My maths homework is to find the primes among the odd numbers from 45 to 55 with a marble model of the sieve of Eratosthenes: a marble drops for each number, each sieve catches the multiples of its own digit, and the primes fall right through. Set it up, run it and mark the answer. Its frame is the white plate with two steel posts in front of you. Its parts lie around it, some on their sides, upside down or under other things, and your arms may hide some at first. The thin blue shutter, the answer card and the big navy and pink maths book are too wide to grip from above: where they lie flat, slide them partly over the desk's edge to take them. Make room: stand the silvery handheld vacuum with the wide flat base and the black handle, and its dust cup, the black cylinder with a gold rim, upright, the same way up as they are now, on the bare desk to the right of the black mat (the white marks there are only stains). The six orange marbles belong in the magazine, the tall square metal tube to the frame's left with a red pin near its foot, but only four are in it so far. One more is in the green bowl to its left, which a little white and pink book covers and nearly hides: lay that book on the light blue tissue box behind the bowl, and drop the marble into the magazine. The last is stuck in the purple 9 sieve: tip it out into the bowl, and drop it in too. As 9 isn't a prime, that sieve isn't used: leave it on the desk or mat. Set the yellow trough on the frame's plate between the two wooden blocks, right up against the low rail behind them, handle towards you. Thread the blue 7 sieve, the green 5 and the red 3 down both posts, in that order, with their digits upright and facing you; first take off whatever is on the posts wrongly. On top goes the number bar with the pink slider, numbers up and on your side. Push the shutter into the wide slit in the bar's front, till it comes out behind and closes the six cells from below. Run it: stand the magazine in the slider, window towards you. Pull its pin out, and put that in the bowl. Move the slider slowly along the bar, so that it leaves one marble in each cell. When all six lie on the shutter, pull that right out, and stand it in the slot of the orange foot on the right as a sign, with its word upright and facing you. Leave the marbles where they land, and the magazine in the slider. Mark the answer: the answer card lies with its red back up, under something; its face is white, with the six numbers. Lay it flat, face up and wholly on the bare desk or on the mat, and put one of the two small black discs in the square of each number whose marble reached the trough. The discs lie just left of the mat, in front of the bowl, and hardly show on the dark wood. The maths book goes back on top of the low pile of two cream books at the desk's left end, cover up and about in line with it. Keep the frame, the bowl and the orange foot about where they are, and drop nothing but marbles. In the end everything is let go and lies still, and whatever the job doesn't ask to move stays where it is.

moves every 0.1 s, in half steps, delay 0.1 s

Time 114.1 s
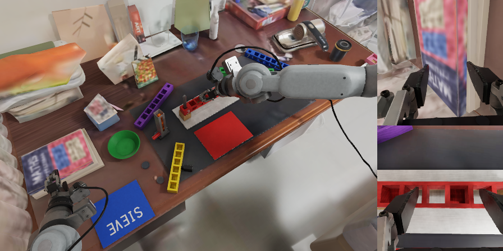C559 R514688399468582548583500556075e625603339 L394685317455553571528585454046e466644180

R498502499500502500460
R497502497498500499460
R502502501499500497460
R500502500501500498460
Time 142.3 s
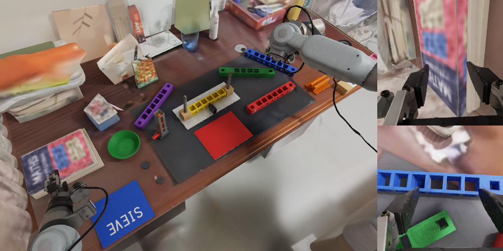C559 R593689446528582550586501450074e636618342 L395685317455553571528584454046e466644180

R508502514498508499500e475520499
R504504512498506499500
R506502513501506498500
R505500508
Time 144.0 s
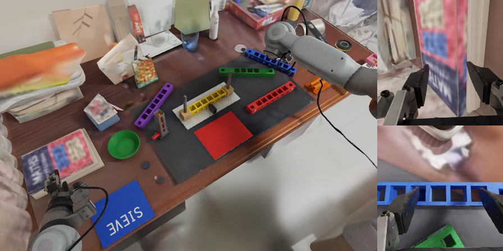C559 R595694451532582548583500445074e626623341 L395685317455553571528584454046e466644180

R503514503
R504514501
R504514501
R504516501
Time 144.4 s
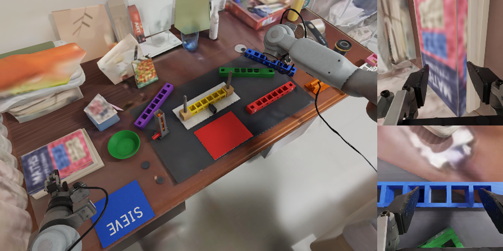C559 R595696451532582548583500445074e625625341 L395685317455553571528584454046e466644180

R504510501
R500504500500500500460
R499500502500500500460
R500500500500500500460
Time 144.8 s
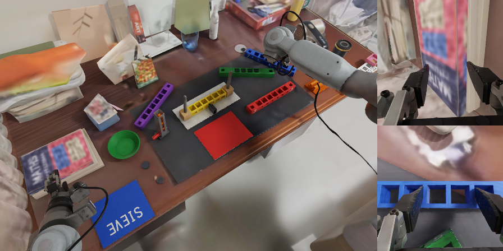C559 R595698451532582548583500445063e625626341 L395685317455553571528584454046e466644180

R500500500500500500460
R500500500500500500460
R502498501500500500460
hold
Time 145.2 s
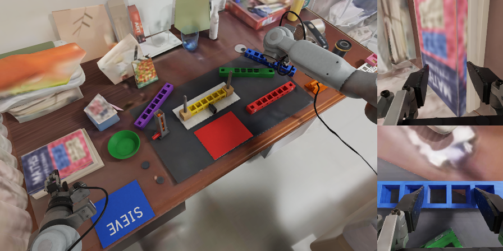C559 R595698451532582548584500445062e625625341 L395685317455553571528584454046e466644180

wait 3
R500468500
R500436500
R486408497499492502490
R474402490497482503490
R457402477494474504490
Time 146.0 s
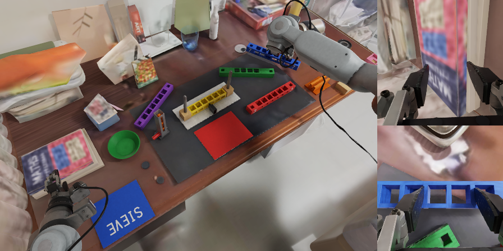C559 R595686450531582548586498448062e628620341 L395685317455553571528584454046e466644180

R444402468494468504490
R428410459496466505490
R421418454497466503490e522470498
R423440455497470503490e510482497
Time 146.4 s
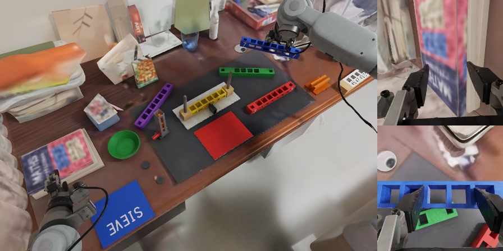C559 R584668444519585549595498468062e636611341 L395685317455553571528584454046e466644180

R432456459499476504490
R442464462499480502490
R462476477499488502490
R456478474499486502490
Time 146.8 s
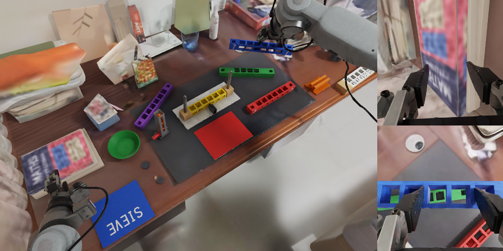C559 R572660436510586550599499483062e637608341 L395685317455553571528584454046e466644180

R447480464497482501490
R435474458499478502490
R456480474501486503490
R455486472499486502490
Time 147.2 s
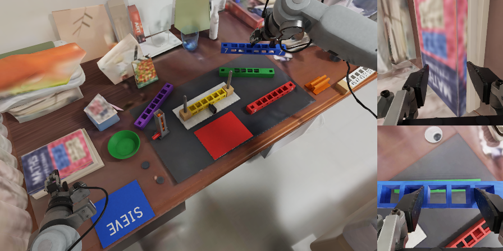C559 R563657430504586550600499495062e636606340 L395685317455553571528584454046e466644180

R445486464499482502490
R429482455501478503490e489480496
R453488471501486503490e493480495
R459492473503486499490
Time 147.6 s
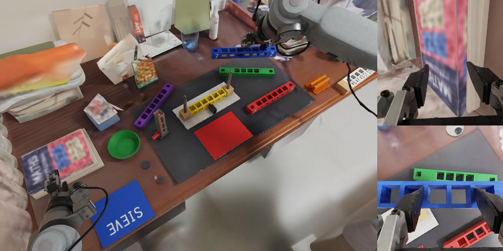C559 R553655423496587550600501506062e635604340 L395685317455553571528584454046e466644180

R449496465502482501490
R432494454502478501490
R455494472500486500490
R455496472502484501490
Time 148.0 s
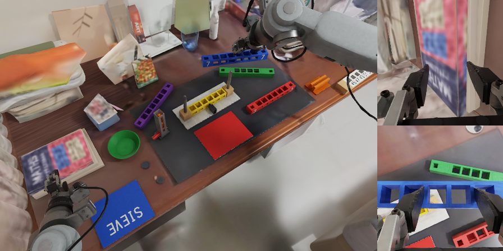C559 R544654417491586550598500518062e634603340 L395685317455553571528584454046e466644180

R448500467503480503490
R436504456503474503490
R460504471502484501490
R461508472502484501490e494490498
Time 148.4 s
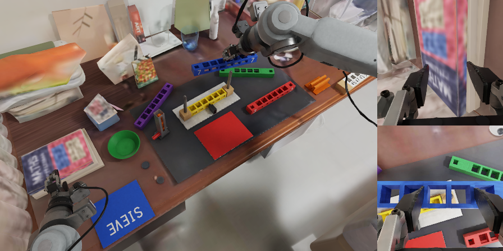C559 R534655411483585550595501531062e633603339 L395685317455553571528584454046e466644180

R457510473504480501490e497492497
R461512472504480500490
R468510477502484501490
R473512481502486501490
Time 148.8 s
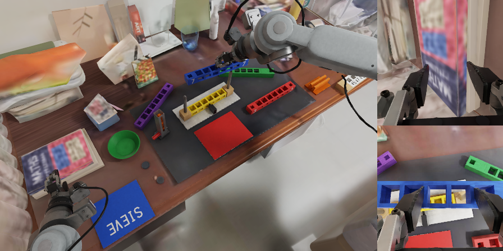C559 R527656406476584549590501543062e632602339 L395685317455553571528584454046e466644180

R480512486502488501490
R484514487502488501490
R488512491502490501490e505488498
R490510492502492501490e504480495
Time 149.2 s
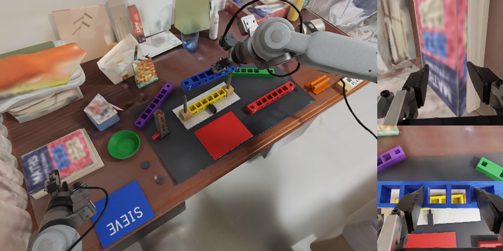C559 R523659404471583548586501551062e633603340 L395685317455553571528584454046e466644180

R492504493504494500490
R491504495504492500490
R490506492502492501490
R495504496e500486496
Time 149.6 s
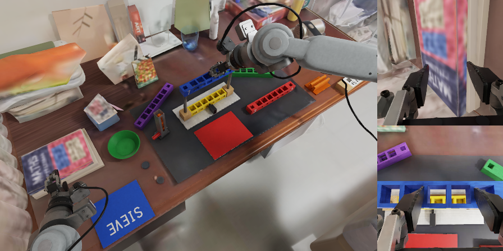C559 R521660402469582548583499555062e633601339 L395685317455553571528584454046e466644180

Re498484495
R499496502
R498496499
R496498499
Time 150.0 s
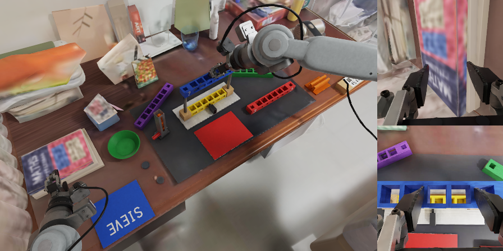C559 R521661402468582548583499556062e634599339 L395685317455553571528584454046e466644180

R496496499
R496496499
R498496499
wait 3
R496506500
R494514500503500503490
R496520499
R501526496e500488496
R500522500e496480494
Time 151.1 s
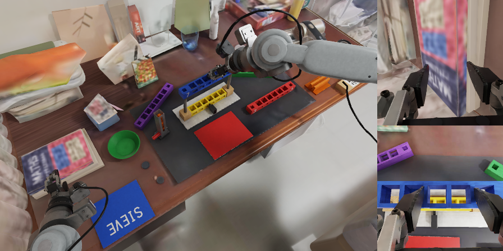C559 R520663402467581548583500556062e634600339 L395685317455553571528584454046e466644180

R502516501
R501518498
R499520497
R501534498
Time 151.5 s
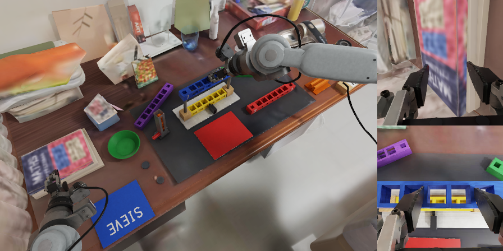C559 R520666402467581549583500556062e634598338 L395685317455553571528584454046e466644180

R501548498e494500500
R501562496e491502501
R501550496
R501548498
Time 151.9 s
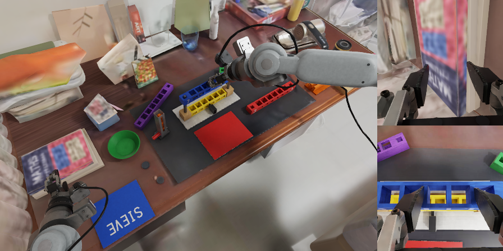C559 R520673402467581549583500556062e633599339 L395685317455553571528584454046e466644180

R501554496
R501534496
R501530496e492496499
R500530496e490494498
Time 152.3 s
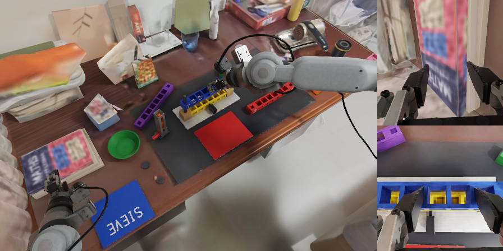C559 R520680402467581549583500556062e632601339 L395685317455553571528584454046e466644180

R501532496
R501520496
R501520496
R501520496
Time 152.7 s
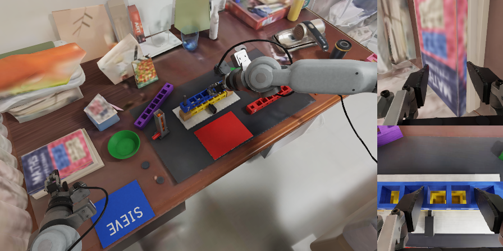C559 R520684402467581549583500556062e631601339 L395685317455553571528584454046e466644180

R501524496
R500522496
R500522496e492498499
R500520496e492496499
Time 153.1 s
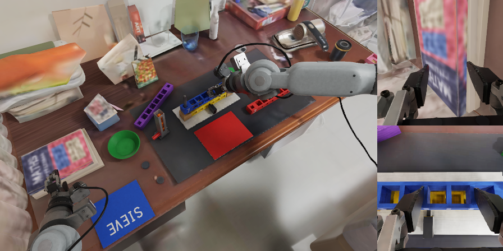C559 R520687402467581549583500556062e631602339 L395685317455553571528584454046e466644180

R501512496
R501506496
R501506496
R501506496
R501506496
R501504498
R501504498
R501504498
R501504498
R501504498
R501504498
R501504498
R501504498
R501502498
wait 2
R501502498501500498514
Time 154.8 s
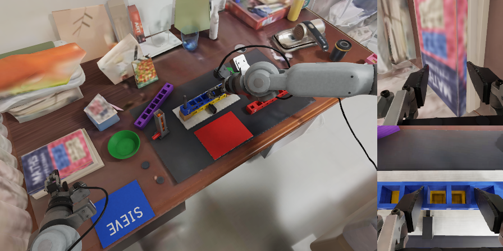C559 R520688402467581549583500556062e630602339 L395685317455553571528584454046e466644180

R501502498501500498512
R499502497500500500510
R497494503
R497494503
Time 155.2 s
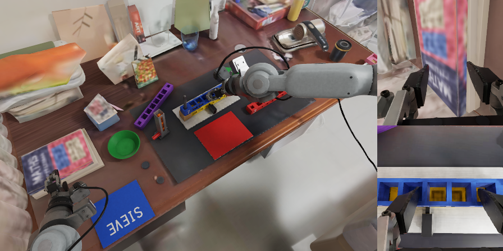C559 R520690402468581549583499556072e630602339 L395685317455553571528584454046e466644180

R497494503
R497494503
R510464485
R524434466
R543438472500506500500
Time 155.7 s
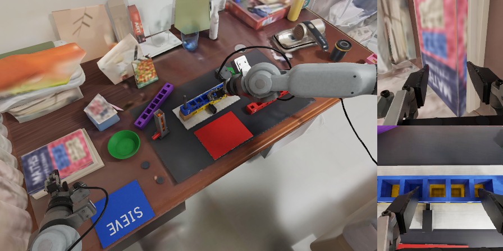C559 R522687399468581548583499556072e632600339 L395685317455553571528584454046e466644180

R559458486500514500500
R562476494500516500500
R559482508499518502500
R565488521498520499500e542514503
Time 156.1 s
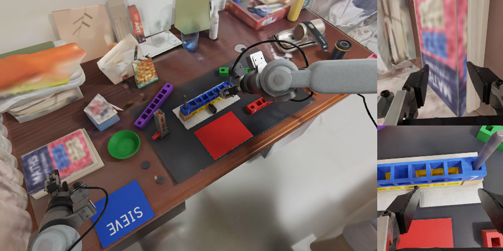C559 R533680396473582550588500548072e642596338 L395685317455553571528584454046e466644180

R571490532498522499500e543522504
R537492516499512502500
R531494525501512503500
R542498540500518500500
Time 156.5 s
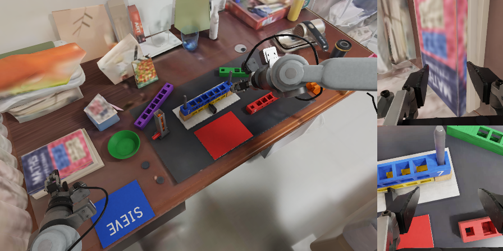C559 R544679400479583552593500537072e648598338 L395685317455553571528584454046e466644180

R560500555500524500500e521528506
R538496540502514501500e517532507
R527502541499514502500
R530504555500518500500
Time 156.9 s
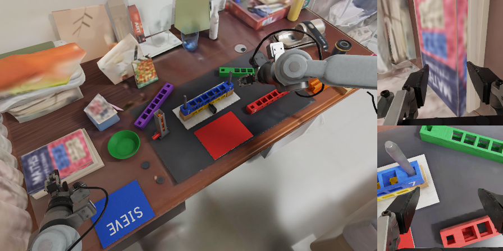C559 R553680408486583554596499527072e651602339 L395685317455553571528584454046e466644180

R541506572502522501500
R527502547502514501500e500526506
R519508546502514501500e491534507
R514514559501518503500
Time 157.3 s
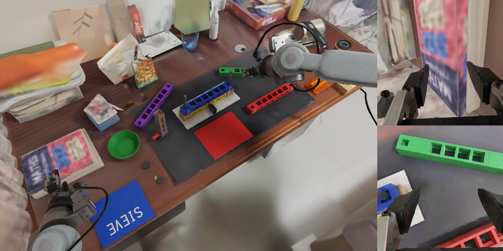C559 R558682417492583555599499516072e649606340 L395685317455553571528584454046e466644180

R520516570502520501500
R515506551502514501500
R507506542502512501500
R502508539502510501500e474530505
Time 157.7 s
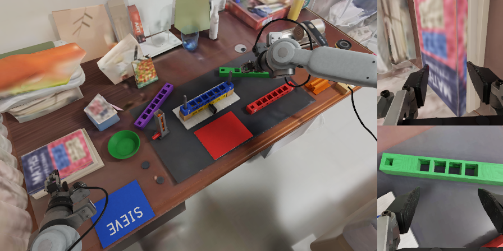C559 R560685427497583556600500506072e644610341 L395685317455553571528584454046e466644180

R503510537502510501500e474532505
R503508531502510501500
R501502526502508501500
R500500522502506501500
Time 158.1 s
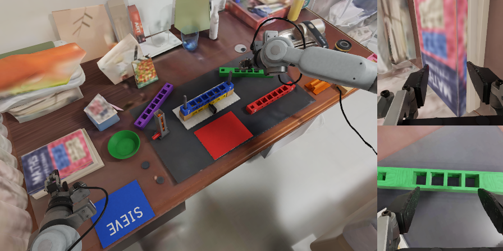C559 R560688433500583556600499501072e639615342 L395685317455553571528584454046e466644180

R503500520
R501500520502504501500
R503500520502506501500
R503500520502506501500e485518501
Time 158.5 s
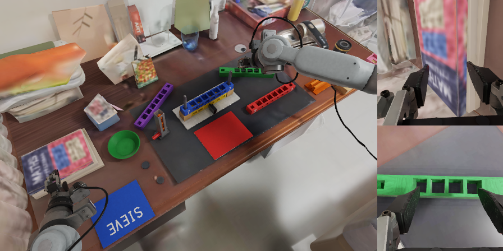C559 R560689436501583556600500498072e636616342 L395685317455553571528584454046e466644180

R503498514e491516501
R502498507
R502494505
R502494505
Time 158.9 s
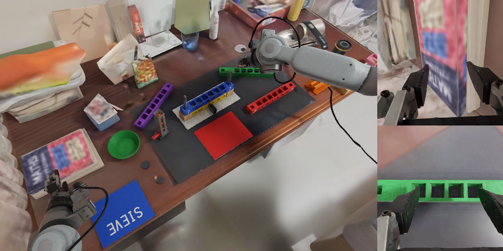C559 R560690437502582557600500497072e635618342 L395685317455553571528584454046e466644180

R502494505
R502494505
R502492505
R500494504
R501496503
R499496502
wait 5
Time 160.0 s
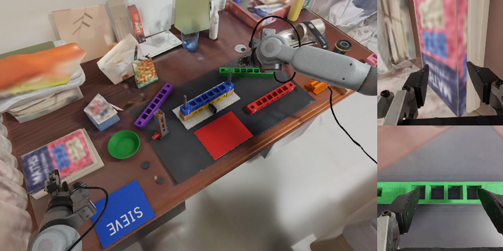C559 R560690438502582557600500496072e634618342 L395685317455553571528584454046e466644180

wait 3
R499514504
R497524507
R500532506
R502526505
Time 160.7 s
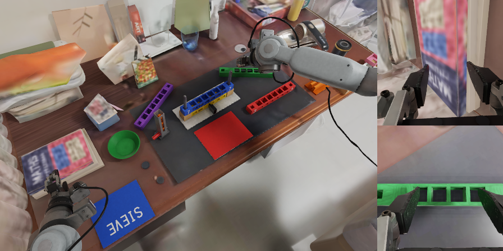C559 R559692439502582557600500496072e633619342 L395685317455553571528584454046e466644180

R503520503
R501518503
R502520501
R502520501
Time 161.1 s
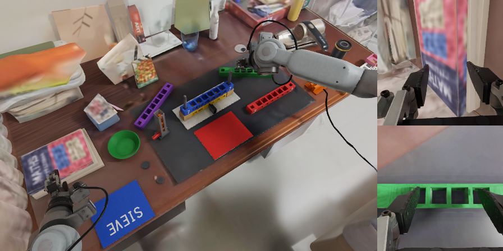C559 R560695440502582557600500496072e632621342 L395685317455553571528584454046e466644180

R502520501
R502516501
R503510499501500498460
R503506499500500500460
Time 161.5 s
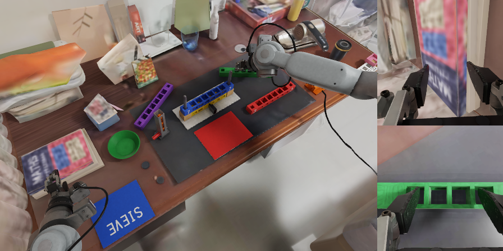C559 R560697440502582557600500496067e632622342 L395685317455553571528584454046e466644180

R501506498500500500460
R501506498500500500460
R501506498498500499460
R501506498498500499460
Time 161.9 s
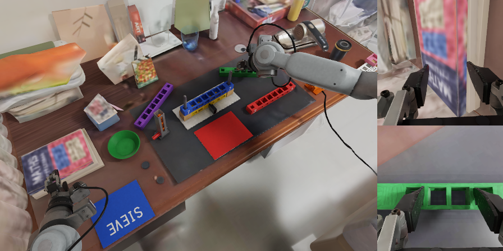C559 R560697440502582558600500496062e632622342 L395685317455553571528584454046e466644180

R501506498
R501506496
R501506496
R501506496
R501506498
R501506498
R501506498
R501506498
R501506498
R501504498
R501504498
R501504498
R501504498
R501478496 L528490505500510506510
R503452497 L557480509499522513510
